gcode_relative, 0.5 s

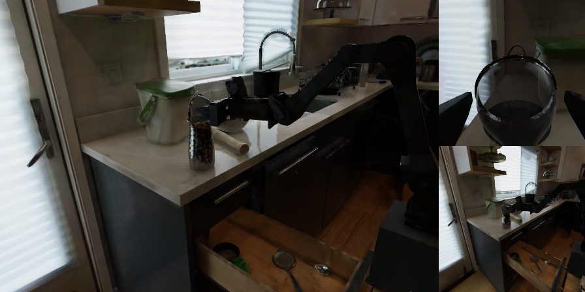R 551 96 203, 97 24 -2, 24 -97 0, 85. Camera -7 651 379, 64 -68 -36, -74 -67 -3

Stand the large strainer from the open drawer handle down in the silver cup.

G91 G1 X-32.5 Y-6.3 Z14.2 A0.0 B0.0 C0.0 S86.0
